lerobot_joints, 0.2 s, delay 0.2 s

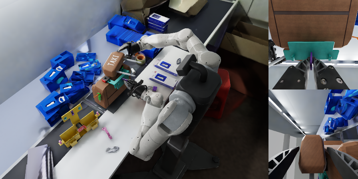R joints -4 -45 -27 -55 156 52 45, 580 -146 281, 38 92 -1, -2 0 -100, 78. L joints 68 -63 -17 -116 157 -5 -72, 431 -3 243, 100 -4 8, 4 100 0, 4. Camera -124 705 1227, 36 -53 -77, -83 -56 0
{"right_j1.pos": -4.3, "right_j2.pos": -44.8, "right_j3.pos": -26.6, "right_j4.pos": -54.5, "right_j5.pos": 156.0, "right_j6.pos": 51.6, "right_j7.pos": 45.1, "right_grip.pos": 94, "left_j1.pos": 68.5, "left_j2.pos": -63.1, "left_j3.pos": -17.4, "left_j4.pos": -116.0, "left_j5.pos": 156.7, "left_j6.pos": -4.5, "left_j7.pos": -72.0, "left_grip.pos": 5}

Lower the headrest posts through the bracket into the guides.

{"right_j1.pos": -4.1, "right_j2.pos": -45.6, "right_j3.pos": -26.6, "right_j4.pos": -54.7, "right_j5.pos": 157.0, "right_j6.pos": 50.9, "right_j7.pos": 44.0, "right_grip.pos": 95, "left_j1.pos": 68.3, "left_j2.pos": -63.1, "left_j3.pos": -17.7, "left_j4.pos": -115.8, "left_j5.pos": 156.6, "left_j6.pos": -4.6, "left_j7.pos": -72.1, "left_grip.pos": 0}
